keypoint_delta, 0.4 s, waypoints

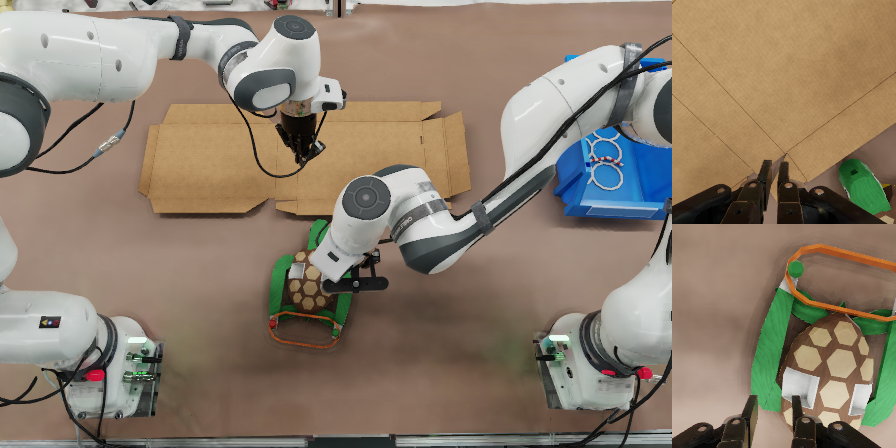R 12 933 252, -8 100 -4, -99 -9 -8, 29. L -84 912 509, -4 98 -20, 80 -9 -59, 7. Camera 1036, 0 93 36, 100 0 0

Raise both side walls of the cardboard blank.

R524495522503501501494500529 L526516544526499502518505529
